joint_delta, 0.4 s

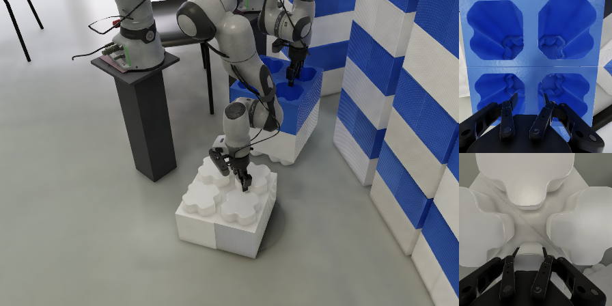R joints 5 87 10 -93 75 188 40, 419 -259 173, 1 4 -100, -93 36 1, 55. L joints -24 54 -5 -126 -127 182 -96, 305 194 357, -5 -2 -100, -26 97 -1, 64. Camera 1208 -1091 1353, -53 52 -67, 72 69 -4

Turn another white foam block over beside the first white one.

R498501502507520499476460 L500522502519500502498501
